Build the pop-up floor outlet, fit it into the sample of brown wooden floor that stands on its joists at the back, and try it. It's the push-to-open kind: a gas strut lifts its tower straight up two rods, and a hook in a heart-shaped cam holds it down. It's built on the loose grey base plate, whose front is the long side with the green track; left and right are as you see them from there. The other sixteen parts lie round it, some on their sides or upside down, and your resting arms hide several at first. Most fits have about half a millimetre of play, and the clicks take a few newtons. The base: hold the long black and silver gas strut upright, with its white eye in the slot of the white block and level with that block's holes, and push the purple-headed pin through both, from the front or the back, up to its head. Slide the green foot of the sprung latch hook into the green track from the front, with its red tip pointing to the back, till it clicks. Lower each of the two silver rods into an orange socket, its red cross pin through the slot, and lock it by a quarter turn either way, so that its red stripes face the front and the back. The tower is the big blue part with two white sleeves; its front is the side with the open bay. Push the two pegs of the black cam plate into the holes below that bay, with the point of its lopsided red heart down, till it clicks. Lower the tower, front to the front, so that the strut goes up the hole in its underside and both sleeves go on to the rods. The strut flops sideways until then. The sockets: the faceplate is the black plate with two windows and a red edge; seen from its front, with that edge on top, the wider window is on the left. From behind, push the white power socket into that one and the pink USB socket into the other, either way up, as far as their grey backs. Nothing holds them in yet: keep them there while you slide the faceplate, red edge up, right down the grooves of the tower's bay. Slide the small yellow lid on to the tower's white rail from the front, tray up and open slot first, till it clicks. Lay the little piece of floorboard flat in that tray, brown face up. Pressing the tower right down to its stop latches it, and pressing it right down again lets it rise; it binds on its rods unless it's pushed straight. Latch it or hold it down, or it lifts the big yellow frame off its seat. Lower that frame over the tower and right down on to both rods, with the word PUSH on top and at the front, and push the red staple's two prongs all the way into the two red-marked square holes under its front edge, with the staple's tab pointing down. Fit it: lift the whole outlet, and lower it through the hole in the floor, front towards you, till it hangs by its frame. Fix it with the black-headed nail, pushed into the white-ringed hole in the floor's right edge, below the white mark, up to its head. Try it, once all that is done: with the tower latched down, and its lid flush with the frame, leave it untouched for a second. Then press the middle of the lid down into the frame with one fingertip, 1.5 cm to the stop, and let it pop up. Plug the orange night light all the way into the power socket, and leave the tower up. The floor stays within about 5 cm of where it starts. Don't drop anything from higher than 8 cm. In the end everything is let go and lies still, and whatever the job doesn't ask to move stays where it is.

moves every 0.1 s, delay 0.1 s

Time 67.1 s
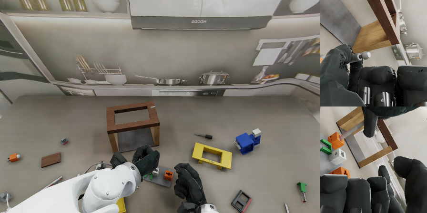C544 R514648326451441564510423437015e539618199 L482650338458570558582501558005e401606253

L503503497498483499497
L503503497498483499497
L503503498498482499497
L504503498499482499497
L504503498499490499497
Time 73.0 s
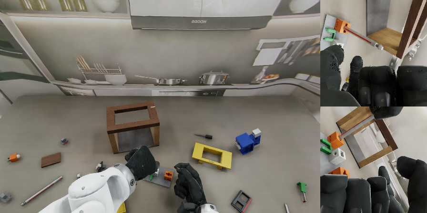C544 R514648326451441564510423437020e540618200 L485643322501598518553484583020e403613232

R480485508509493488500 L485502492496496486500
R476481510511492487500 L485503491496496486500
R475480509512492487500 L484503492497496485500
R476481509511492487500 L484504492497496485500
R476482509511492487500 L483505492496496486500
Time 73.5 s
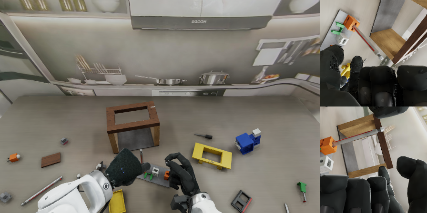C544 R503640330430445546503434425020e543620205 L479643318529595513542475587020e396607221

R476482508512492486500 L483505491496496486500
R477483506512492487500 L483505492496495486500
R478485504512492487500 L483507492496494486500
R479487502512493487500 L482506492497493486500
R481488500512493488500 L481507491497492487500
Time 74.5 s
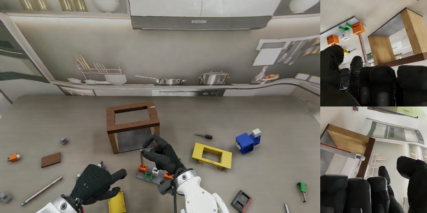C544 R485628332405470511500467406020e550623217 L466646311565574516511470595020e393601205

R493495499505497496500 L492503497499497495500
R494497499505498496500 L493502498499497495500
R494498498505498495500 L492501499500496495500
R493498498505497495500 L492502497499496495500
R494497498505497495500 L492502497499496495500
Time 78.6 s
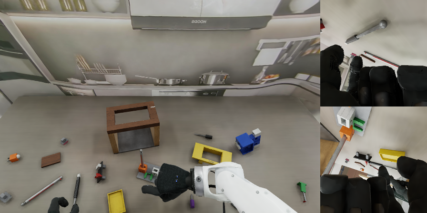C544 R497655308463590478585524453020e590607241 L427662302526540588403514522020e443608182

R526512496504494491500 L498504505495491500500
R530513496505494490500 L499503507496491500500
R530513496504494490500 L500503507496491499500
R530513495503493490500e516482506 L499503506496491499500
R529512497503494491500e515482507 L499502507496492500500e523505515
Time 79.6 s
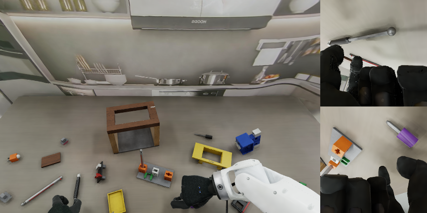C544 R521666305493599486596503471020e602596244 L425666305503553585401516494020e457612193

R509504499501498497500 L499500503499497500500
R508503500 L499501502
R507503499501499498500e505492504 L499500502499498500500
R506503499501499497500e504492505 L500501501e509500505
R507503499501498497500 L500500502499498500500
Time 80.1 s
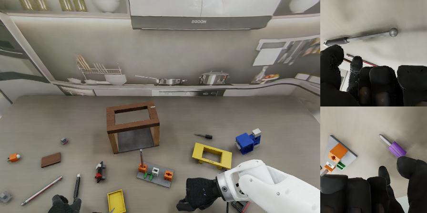C544 R525668305498599487596498474020e603593245 L424666306500554584402516489020e460613195

R505502499 L500501501
R503501500
hold
hold
hold
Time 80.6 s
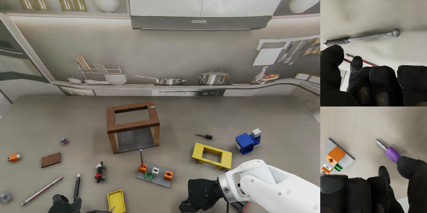C544 R526668304499599488597497475020e603592246 L424666306498555584402516488020e462613197

R500504499495497499500 L500506501499500501500
R499507499491495499500 L500511502
R498505501494496500500 L500508502499500500500
R500506502 L500507501
R500507500498499500500 L500507501
R498507499e497497509 L500508500
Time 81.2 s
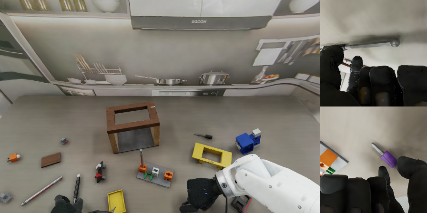C544 R527671304501598478598495481020e601593250 L424670306498556583402515488020e462614199

R499505500e499496509 L500506500
R501506500 L500506500
R501507500 L500506501
R499505500 L500505501
R498502499 L500502500
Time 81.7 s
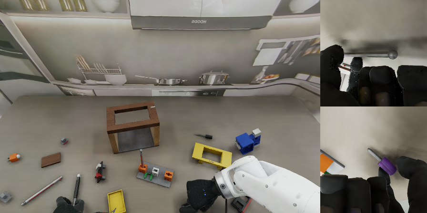C544 R527674304501598478598495481020e600593252 L424673307498556583402515488020e462614200

R499500499 L501502499
R499500500 L501502499
L501502499
L501502499
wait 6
R500500500499499500495 L501501500499500500495
R500500500499499500495 L501501500499500500495
R500500500500500500490 L500501500499501500491
R500500500500500500492 L501501499499501500492
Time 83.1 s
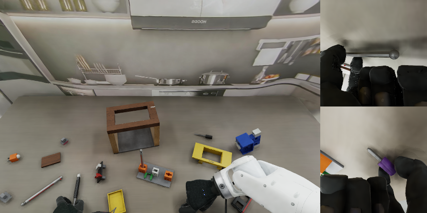C544 R526674304501597478598494482012e600593253 L424673307498556583402515488011e463614200

L501502499499500500495
L501501499500500500495
L500501498
L499501498
L499501498
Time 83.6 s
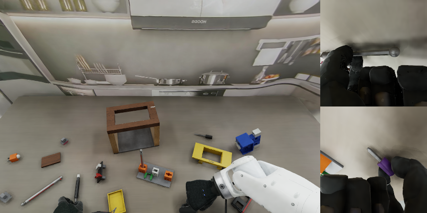C544 R526674304501597477598495482012e600593253 L424673307498556583402515488003e462614200

L499501498
L499501498499500500505
L499501498
L500501499
L499501499
L499501499
L499501499
L499501499
L499501499
L500501499
L500501499
L499501499
L499501499
L499501499
L500490499
L500478499
L501471502504508499500
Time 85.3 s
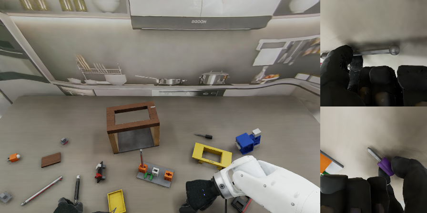C544 R526674304501597477598495482012e600593253 L425671306499558581402516487003e459614197

L501471505508515497500
L500477502507517497500
L501481503507518496500
L502482503508518496500e475489479
Re502494504 L500482502508518497500e477489481
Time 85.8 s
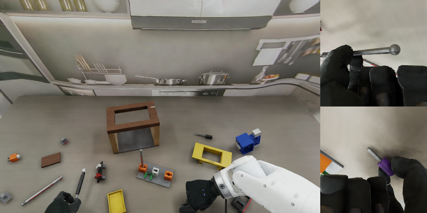C544 R526674304501597477598495482012e600593253 L428662308533545583406527522002e444610186

Re502494505 L499483502507517497500
R503501500 L500483503507517497500
L502482504507517498500
L503483504507518499500
L507482506507519500500
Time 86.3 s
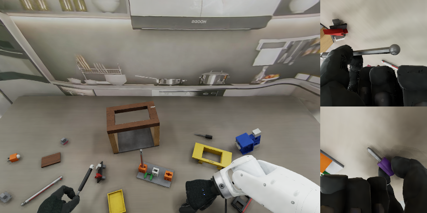C544 R526674304501597477598495482012e600592254 L431656308559534574419531550002e432606181

L509482506507518502500
L512482508508518504500
L514483509507519505500
L515483509507519506500
Re502495504 L516481511508518507500
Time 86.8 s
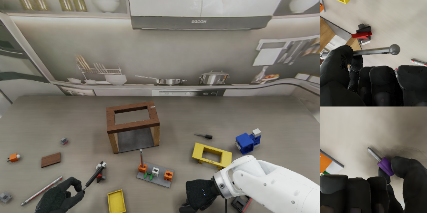C544 R526674304501597477598495482012e600591254 L438650311579530554439522576002e418604183

Re502494504 L519482511507518508500
L522481512508518508500
R500493499 L526480513509516510500
R500485500 L529481514509515511500
R504479499 L532478514510515511500
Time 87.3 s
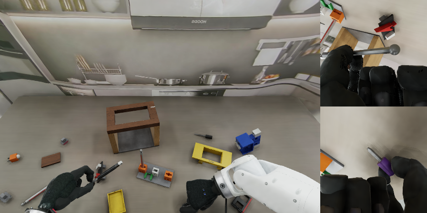C544 R527672303502597477598494482012e602589254 L449644315586538534462505592002e408604191

R508477498 L533477515510515512500
R517482494 L532479514509513512500
R520488492 L527481512508510511500
R519493493 L522483510507508509500
R509496495 L513487507505505505500
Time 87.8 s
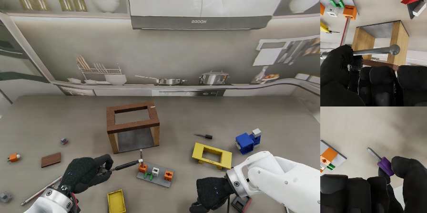C544 R535664301502597477598494482012e608583250 L462638320582552522481489598002e404607200

R508497496e506488499 L511489506504504504500
R509496495e507488499 L512491505504504505500
R511497495 L513489505504504505500
R507497496 L510490505504503504500
R505497496 L509490505504503503500
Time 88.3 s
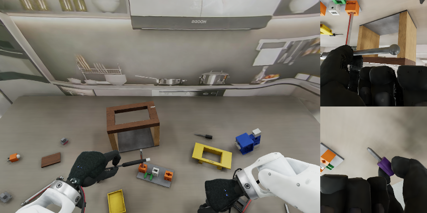C544 R540663299502597477598494482012e610579248 L467636322579557520487485598002e403609204

R505497497 L509491504503503503500
R505498497 L508491504503503504500
R506498497 L508491504504503504500
R503498497 L506492503504502502500
R501499498 L504493502
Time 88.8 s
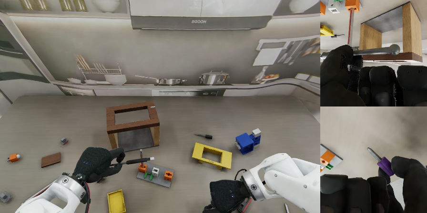C544 R543662298502597477598494482012e612577247 L470635323577561518491482598002e402609207

L503494501
L502494501
L502494501
L502494501
L502496501
L501498500
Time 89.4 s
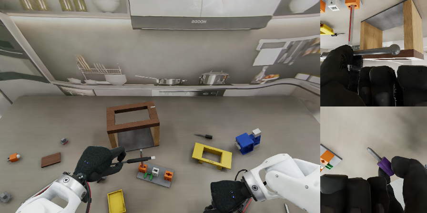C544 R543662298501597477598494482012e612576246 L470633324577561519491480598002e402610208

hold
R513496495 L512495504502504507500
R526492490 L524492509503507514500
R521495493 L519490509503505509500
R514495494501501501500 L517490508503505510500
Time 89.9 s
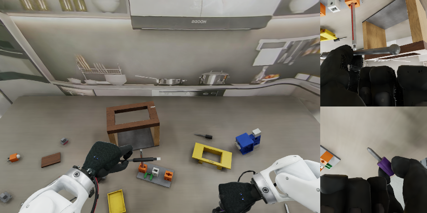C544 R550660295501597477598494482012e614574243 L476631326570569516500477597002e403611215

R513492493503502504500 L519495508501505516500
R498498499504503505500 L523490510501505517500
R475504506504503506500 L522490510501505517500
R477503505502501504500 L515492506501503509500
R478503506502501504500 L514492506500502509500
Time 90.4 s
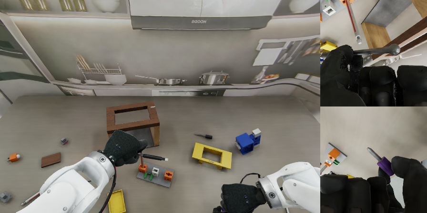C544 R546659296493598483597503478012e615573241 L485630329550586512514479597002e405614229

R471504511504503505500 L515497506499503515500
R478503506502502504500 L514493506500503510500
R478503506502501504500 L512495506500501510500
R471505511504502505500 L513499505499501516500
R477503507503502504500 L513497503500502510500
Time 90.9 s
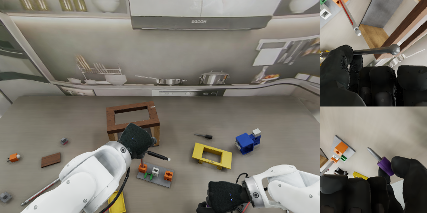C544 R533661300484598490596513475012e612578244 L489630331525596508521487597002e411616240

R479504506502502504500 L511497505500500509500
R472505510504503505500 L508503504498498515500
R478503506502502504500 L511499502499500510500
R479504506502501504500 L509499503500499510500
R472505511504502505500 L505504503499497516500
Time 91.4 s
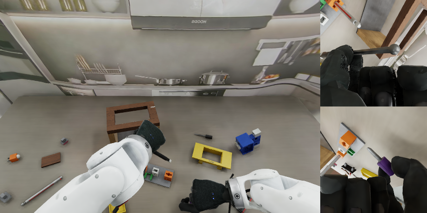C544 R523663304477597495594520472012e608585248 L492631333505600507521492597002e420616250

R478503507502502504500 L508501501499499510500
R479504507502502504500 L508501501499498509500
R472505511504503505500 L504505502498496515500
R478503506503502504500 L508502501499498510500
R480504507502502503500 L508501502499498510500
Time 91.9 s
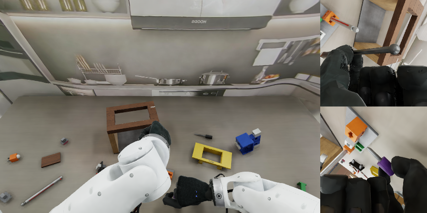C544 R509664308469595501591530470012e602592251 L495632333483598505517498598002e430616258

R473506511503503505500 L505505501498497516500
R477503506503501504500 L507503501499498510500
R479505506503502503500 L507502501499498510500
R474505510503503505500 L504504502499497515500e532500500
R477504506502501504500 L507503501499498511500e529503495
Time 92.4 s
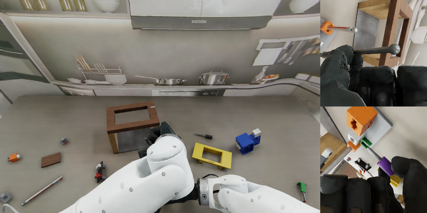C544 R497666312462592508587538468012e595598253 L495634335458591502512503599002e440614262

R484505507502501503500 L508506497497497508500
R484505508502502503500 L504506500498497510500
R483504506502502503500 L505504501499498510500
R489503505 L504502501499499507500e522502490
R496504505 L503505500500499504500e519506483
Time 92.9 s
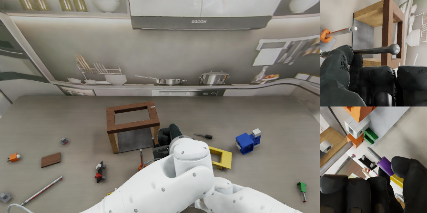C544 R490668315458590512584543468012e588602255 L497635335444583499507506600001e450614262

R499504505 L504513495
R500503505 L502513497498500501500
R499501504 L501506499
R499502504 L501505499499500501500e512504487
R499502504 L501507499500499501500e514504484
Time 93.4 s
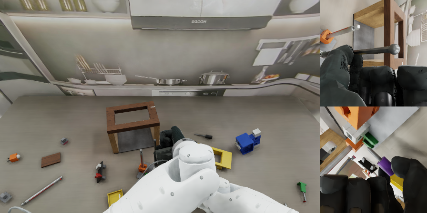C544 R490670317458590512584543467012e586603256 L497638335442581499506506600001e454615258

R500503504 L503513495498499500500
R500503504 L502510497
R499501503 L501505499
R499500502 L501502499e506501495
Le506501495
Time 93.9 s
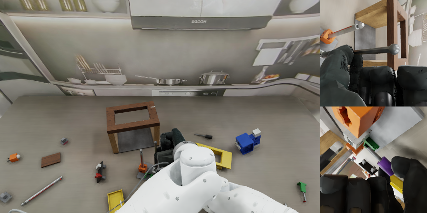C544 R490671318458590512584543467012e585604257 L498641335441581498506507600001e457616254

L501503498
hold
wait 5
L500501499499501502500
L499503497499503503500
L499502498500503502500
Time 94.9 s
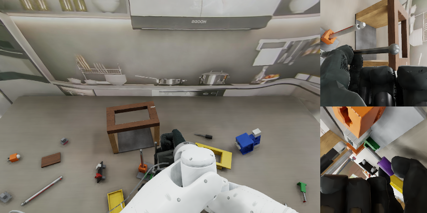C544 R490671318458590512584543467012e585604257 L498642334440580497507509599001e458617253

L499501499e500502495
Le502501495
hold
hold
hold
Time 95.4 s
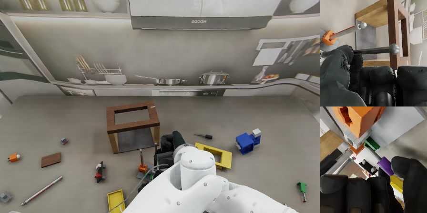C544 R490671318458590512584543467012e585604257 L498642333440580498508509599001e458617251

hold
L500502500
L500503500
L499505500
L499506500e505502492
L499505499e505501492
L501504497
L500502499
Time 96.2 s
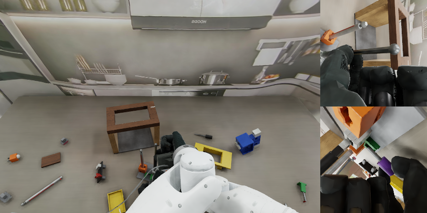C544 R490671318458590512584543467012e585604257 L497644334439580499508508599001e459618250

L500502499
L500502499
L500502499
L500502499
L500502499
L500502499
L500502499
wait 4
L500499500
L500497500
L500495500
L500494500
L500495501e505500495
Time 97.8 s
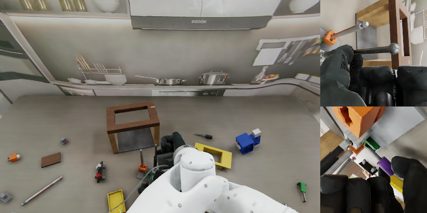C544 R490671318458590512584543467012e585604257 L497644333439579498509509599001e459618250

L500495502e505500496
L501496501
L500496502
L500495502
L500495502
L500496502
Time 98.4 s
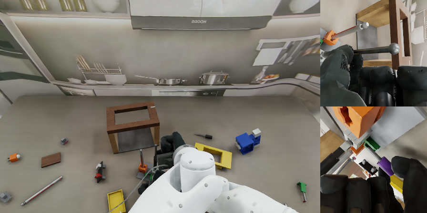C544 R490671318458590512584543467012e585604257 L498643333440580498509509599001e460618248

L500498501
L500498501
hold
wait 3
L500501499498498499500
L500502499497496499500
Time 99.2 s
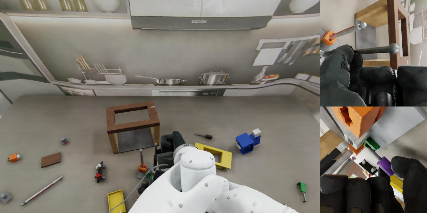C544 R490671318458590512584543467012e585604257 L497642333440580497507509599001e460617249

L500502499498497499500
hold
hold
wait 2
L500503500
L500504500
